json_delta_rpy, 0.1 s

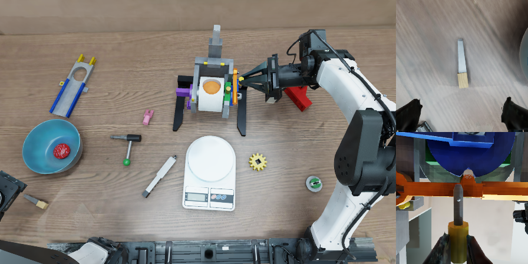R 435 -100 190, 13 95 -30, -99 12 -3, 12. L 146 505 133, 13 22 -97, 87 -50 0, 63. Camera 65 26 792, 35 0 -94, -3 -100 -1

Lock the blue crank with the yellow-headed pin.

{"right": {"position": {"x": 0.0, "y": 0.0, "z": 0.6}, "rotation": {"roll": 0.0, "pitch": 0.2, "yaw": 0.0}, "grip": 0.00}, "left": {"grip": 0.70}}
